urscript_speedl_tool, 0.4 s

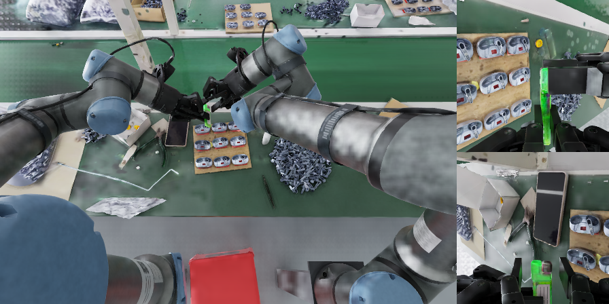R -70 582 450, -71 70 -7, 70 72 6, 40. L -80 582 406, 71 70 5, 70 -71 7, 9. Camera 759, -1 90 44, 100 1 0

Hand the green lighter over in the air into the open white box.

speedl(in_tool([-0.033, 0.053, -0.196, -0.60, 0.27, -0.11]), a=5) # right
rq_move(139) # right
speedl(in_tool([0.011, -0.042, -0.061, 0.23, 0.00, 0.19]), a=5) # left
rq_move(254) # left
